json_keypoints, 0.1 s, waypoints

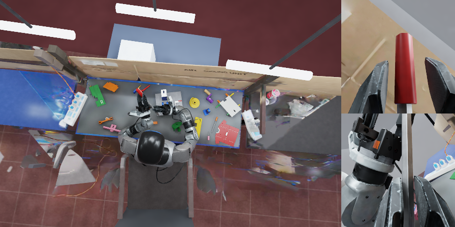R 237 56 169, -12 92 37, 70 34 -63, 11. L 284 126 267, 83 28 49, -9 -79 60, 34. Camera 55 -72 1270, 15 2 -99, 15 -99 0
{"right": {"points": [250.8, -54.9, 124.1, 226.0, 50.3, 178.5, 247.4, 60.9, 159.0]}, "left": {"points": [184.5, 92.2, 208.3, 281.3, 104.2, 283.3, 286.1, 147.3, 250.6]}}

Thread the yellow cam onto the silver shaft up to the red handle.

{"right": {"points": [252.0, -56.1, 124.6, 231.5, 50.9, 175.9, 245.4, 57.7, 163.3]}, "left": {"points": [164.8, 86.0, 198.1, 261.1, 97.5, 274.1, 266.1, 141.8, 240.7]}}
